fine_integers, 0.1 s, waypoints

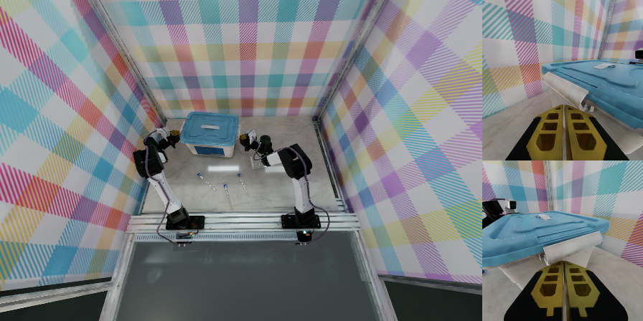R 470 9 144, 59 81 -4, 81 -59 -1, 0. L 509 384 151, 70 -71 4, -71 -70 2, 0. Camera -173 -3 963, 51 1 -86, -1 -100 -2
46992,916,14407,-16928,-8534,-16212,0,50856,38369,15061,17143,-6963,17701,0

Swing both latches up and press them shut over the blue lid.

46995,1115,14581,-16765,-8639,-16269,0,50859,37972,14705,17047,-7002,17681,0
